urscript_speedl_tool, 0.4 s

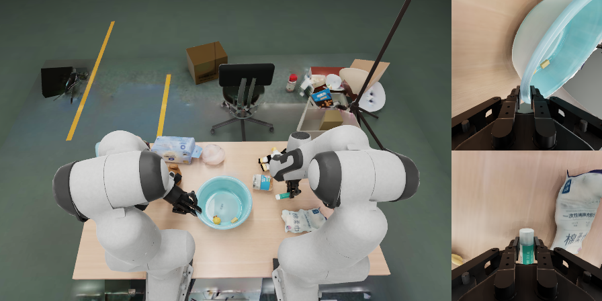R 309 1095 487, 6 96 -29, 19 -29 -94, 22. L -111 1054 383, 71 62 -33, 70 -62 35, 15. Camera 1147, 1 84 55, 100 -1 0

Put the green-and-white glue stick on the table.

speedl(in_tool([-0.001, -0.008, 0.031, -0.01, -0.01, 0.02]), a=5) # right
rq_move(254) # right
speedl(in_tool([0.000, 0.000, 0.000, 0.00, 0.00, 0.00]), a=5) # left
rq_move(255) # left
